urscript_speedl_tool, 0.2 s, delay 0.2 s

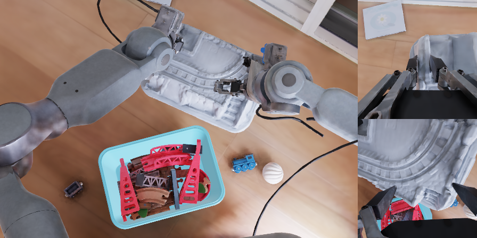R 138 1197 365, -27 94 22, 95 29 -9, 101. L -18 1212 532, 15 85 50, 91 8 -41, 22. Camera 1445, 0 97 24, 100 0 0

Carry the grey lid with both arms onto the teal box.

speedl(in_tool([-0.077, -0.026, -0.009, 0.04, -0.05, -0.25]), a=5) # right
rq_move(0) # right
speedl(in_tool([-0.116, -0.016, -0.070, 0.12, -0.03, -0.25]), a=5) # left
rq_move(241) # left
